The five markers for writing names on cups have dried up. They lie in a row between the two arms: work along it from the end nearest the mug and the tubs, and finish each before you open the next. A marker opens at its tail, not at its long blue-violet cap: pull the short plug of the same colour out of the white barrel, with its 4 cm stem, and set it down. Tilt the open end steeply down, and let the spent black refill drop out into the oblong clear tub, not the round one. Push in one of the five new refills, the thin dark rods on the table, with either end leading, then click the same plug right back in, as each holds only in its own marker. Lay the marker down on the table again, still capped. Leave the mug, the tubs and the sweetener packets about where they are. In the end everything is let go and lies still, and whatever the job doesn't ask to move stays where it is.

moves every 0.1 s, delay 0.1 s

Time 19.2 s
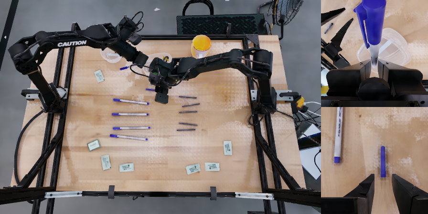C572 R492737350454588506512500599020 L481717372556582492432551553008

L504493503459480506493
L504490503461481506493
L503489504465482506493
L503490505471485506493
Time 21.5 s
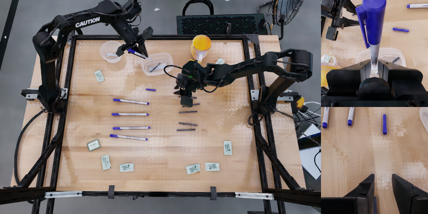C572 R516734346435576505510501600020 L483712375558569456419554479008

R535505491501499508500
R532505491501498507500
R529506492501498506500
R524505494501499505500
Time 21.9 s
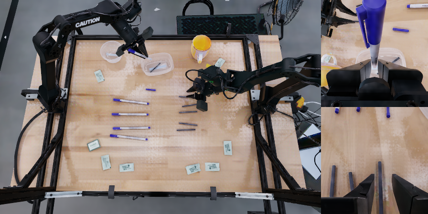C572 R531736342427568505507501600020 L483712375558569456419554479008

R518504495501500504500
R511502497
R504501499
hold
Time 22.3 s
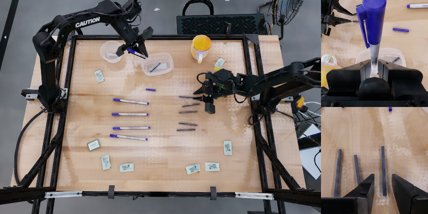C572 R536737341424565506507500600020 L483712375558569456419554479008

hold
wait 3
L501500497503502499493
L502501488509507498493
L504501476518514495493
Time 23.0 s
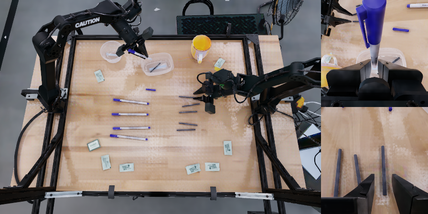C572 R536737341424565505507500600020 L483712373557570458419556484008

L505502467526520492493
L504502460532525490493
L503501455537528488493
L501498453540531486493
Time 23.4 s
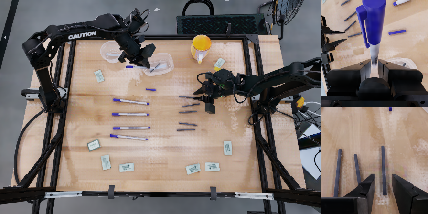C572 R536737341424565505507500600020 L485712358554579470430562536008

L497497452541531485493
L494495454540530484493
L491494458538527484493
L489492462535524484493
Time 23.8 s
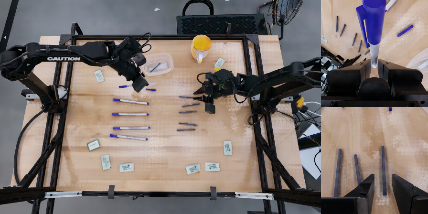C572 R536737341424565505507500600020 L484710341561578487464542584008

L488492469531520485493
L488493475525516487493
L490494482519512490493
L493497490512507494493
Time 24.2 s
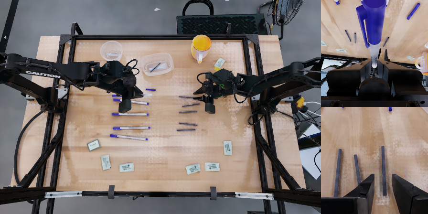C572 R536737341424565505507500600020 L480706329573568498496508600008

L497500496505502498493
hold
hold
hold
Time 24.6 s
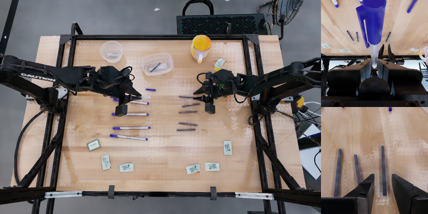C572 R536737341424565505507500600020 L479706328576565500500500600008

hold
R501502501
R502505501
R502506501
R501505501
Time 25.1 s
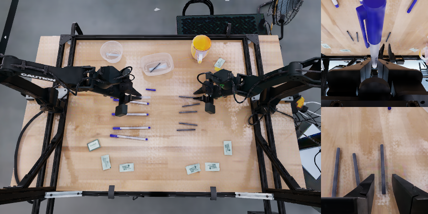C572 R536738341424565506507500600020 L479706328576565500500500600008

R501504500
R501505499
R500505500
R501506500
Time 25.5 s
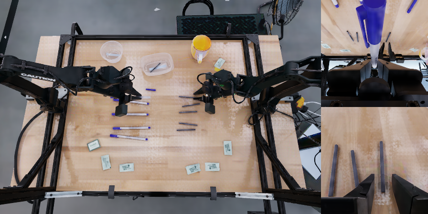C572 R536740341424565506507500600020 L479706328576565500500500600008

R501506500
R501506500
R501506500
R500505499
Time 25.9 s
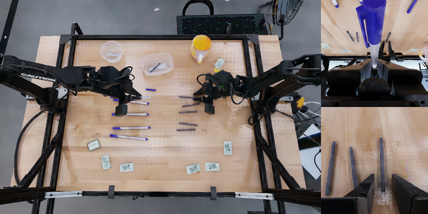C572 R536742341424565506507500600020 L479706328576565500500500600008

R500504500
R501504500
R501503499
R502503499
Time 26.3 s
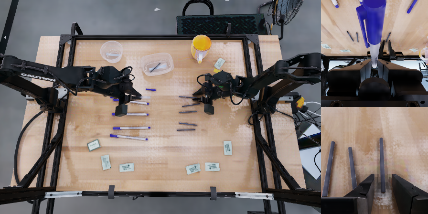C572 R535742342423563506507500600020 L479706328576565500500500600008

R502502499
R503503499
R502502500
R502502500
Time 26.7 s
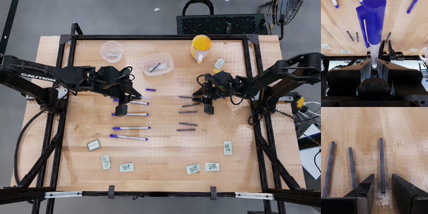C572 R536742341423563506507500600020 L479706328576565500500500600008

R501502500
R501501499
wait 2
R501501500500499500480
R501501500500499500480
R500501500500500500490
R500500499
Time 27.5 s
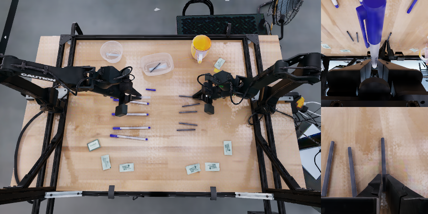C572 R536742342423563506507499600004 L479706328576565500500500600008

hold
hold
hold
hold
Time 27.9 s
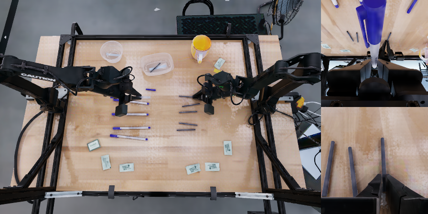C572 R536742342423563506507499600004 L479706328576565500500500600008

R500494501
R500488500
R498484501
R497482501
R497482502
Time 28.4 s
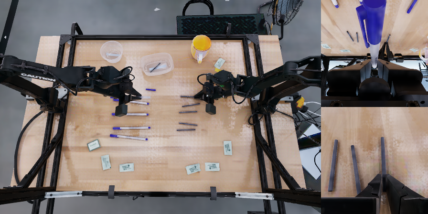C572 R537739341425566505507500600005 L479706328576565500500500600008

R497489501
R497494500
R497496501
R497496501
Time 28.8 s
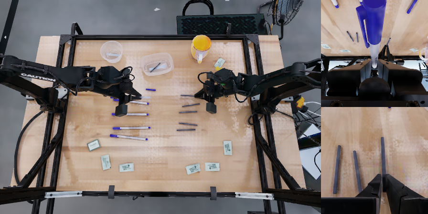C572 R537737341425566505507500600005 L479706328576565500500500600008

R497496502
R497497501
R498497501
hold
R495496500
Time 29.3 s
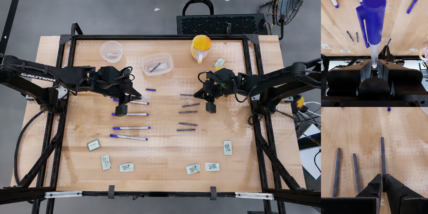C572 R537736341424565505507500600005 L479706328576565500500500600008

R485489498
R472478494500499500496
R462467490500498500496
R458459484
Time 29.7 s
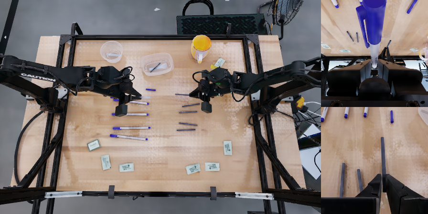C572 R527729339424565504505500600005 L479706328576565500500500600008

R459454479500498500496
R463454476
R470457476500498501496
R479465479
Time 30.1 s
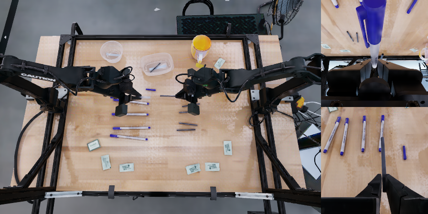C572 R512711329424564502502499600005 L479706328576565500500500600008

R488478487
R495491494
hold
hold
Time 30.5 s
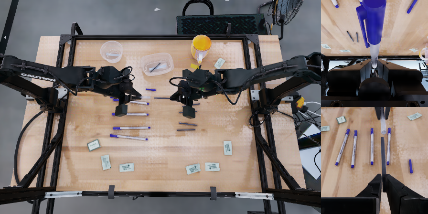C572 R509706326423564501502500600005 L479706328576565500500500600008

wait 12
R499500500
R497501500
R495501501
R495501502
R495501502
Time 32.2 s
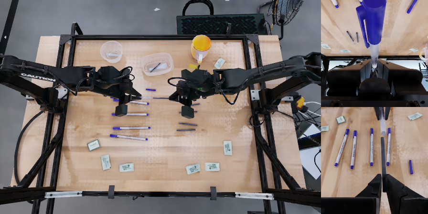C572 R507706326424564502502500600005 L479706328576565500500500600008

R496501501
hold
hold
hold
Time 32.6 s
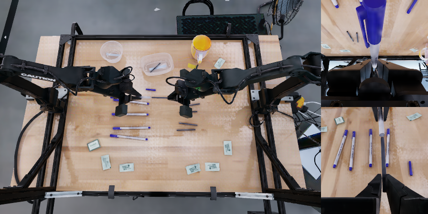C572 R506706327424564502502500600005 L479706328576565500500500600008

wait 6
R498499500
R496499500
R496499500
R496500501
R495500500
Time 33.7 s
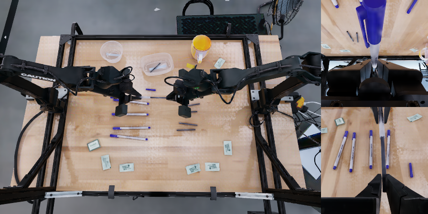C572 R505706327423564502502500600005 L479706328576565500500500600008

R496500500
R498499500
hold
hold
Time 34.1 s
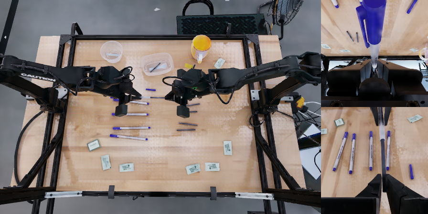C572 R504706327424564502502500600005 L479706328576565500500500600008

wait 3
R494500500
R488500500
R485499501
R485500501
R485500500
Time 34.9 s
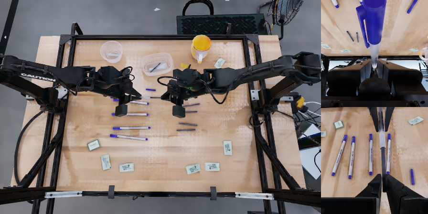C572 R498706327424565502502500600005 L479706328576565500500500600008

R485499501
R490499500
R491499501
R490499501
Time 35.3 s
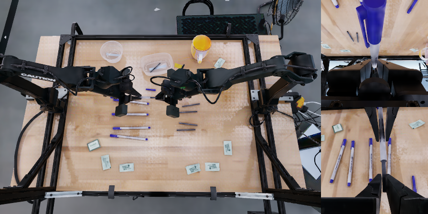C572 R494706327424564502502500600005 L479706327576565500500500600008

R489500500
R491500500
R495500501500499500516
R499500500500499500516
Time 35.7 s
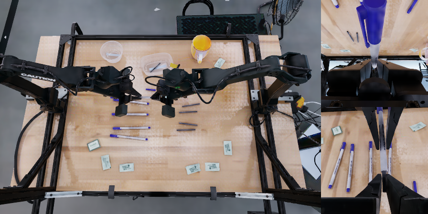C572 R490706327424565502502500600006 L479706327576565500500500600008

R500500500500500500513
hold
hold
hold
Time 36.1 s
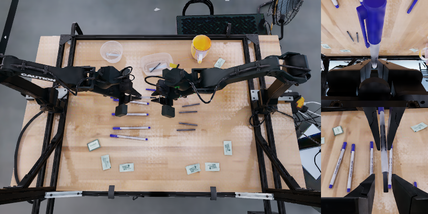C572 R490706327424565501501500600019 L479706328576565500500500600008

hold
R503500501
R506500500
R508500500
R507499500
R506498500
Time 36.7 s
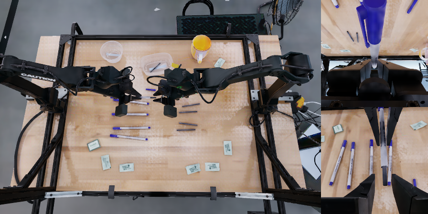C572 R492706327424565501501500600019 L479706328576565500500500600008

R506499500
R505499500
R505500499
R505500500
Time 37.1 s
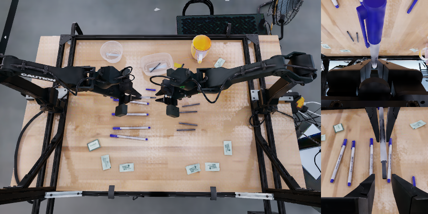C572 R494706327424565501501500600019 L479706328576565500500500600008

R505500500
R504499500
R504495500
R504491500
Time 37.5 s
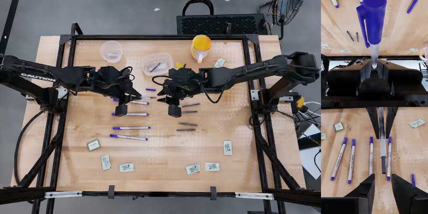C572 R496705327424565501501500600019 L479706328576565500500500600008

R503493500
R501497500
hold
hold
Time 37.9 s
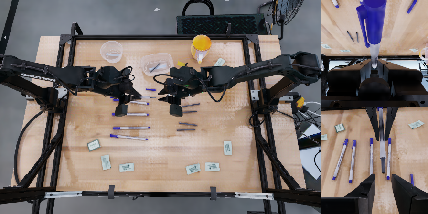C572 R497703327424565501501500600019 L479706328576565500500500600008

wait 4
R498504503
R492516511500501500500
R486532522500503500500
R485545531500504500500
R488552537500504500500
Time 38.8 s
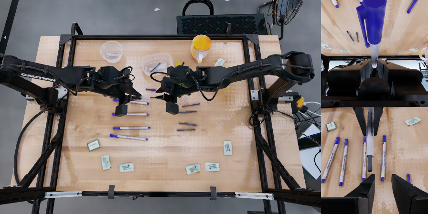C572 R493714335424564504505500600019 L479706328576565500500500600008

R492554538500504500500
R497550534500504500500
R501541528
R502525517500501500500
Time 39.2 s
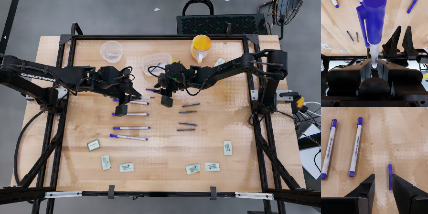C572 R491734349424565508511500599019 L479706328576565500500500600008

R501510507
R500503500
hold
hold
